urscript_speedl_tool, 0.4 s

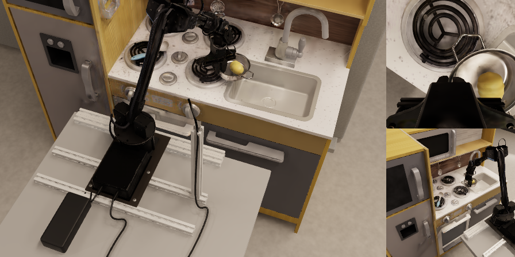R 74 1048 1020, 1 100 1, 94 -2 35, 8. Camera 1186, 0 79 61, 100 0 0

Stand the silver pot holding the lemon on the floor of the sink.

speedl(in_tool([-0.052, 0.101, 0.035, 0.00, 0.00, 0.33]), a=5)
rq_move(255)
